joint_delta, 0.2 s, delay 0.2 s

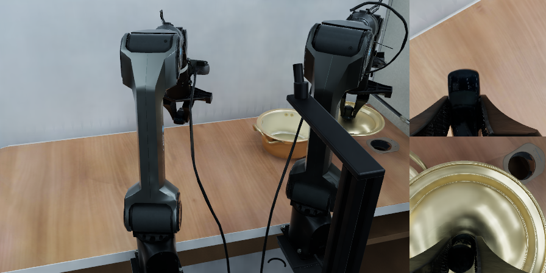R joints -46 86 -65 1 65 -8, 234 -346 150, 16 -10 -98, -53 -85 0, 23. L joints -19 104 -78 -1 56 11, 378 31 103, 20 -11 -97, -46 -89 0, 28. Camera -640 216 693, 82 -20 -53, -23 -97 1

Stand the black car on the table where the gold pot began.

R633523475500496524489 L581544553486425591489
